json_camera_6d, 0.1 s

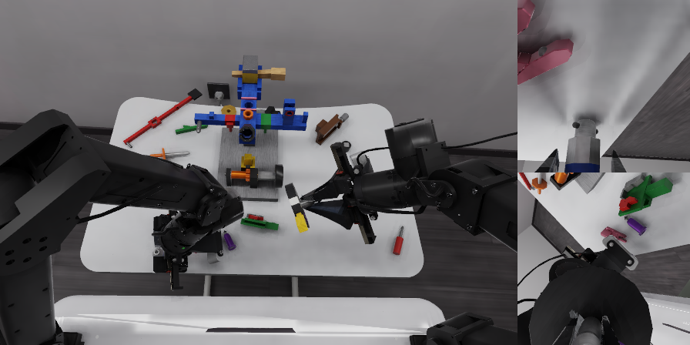R 84 50 557, -80 18 58, 38 89 24, 14. L -199 163 668, -52 47 71, 15 87 -46, 34. Camera 700, 3 -48 -88
{"right": {"position": [0.084, 0.050, 0.557], "rotation": [0.472, -0.408, 0.781, 0.379, 0.894, 0.238], "gripper": 0.014}, "left": {"position": [-0.199, 0.163, 0.668], "rotation": [0.841, 0.133, 0.525, 0.151, 0.873, -0.463], "gripper": 0.034}}

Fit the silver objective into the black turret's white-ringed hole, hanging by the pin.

{"right": {"position": [0.084, 0.049, 0.556], "rotation": [0.473, -0.409, 0.780, 0.379, 0.894, 0.239], "gripper": 0.000}, "left": {"position": [-0.199, 0.164, 0.671], "rotation": [0.843, 0.142, 0.518, 0.141, 0.872, -0.469], "gripper": 0.035}}
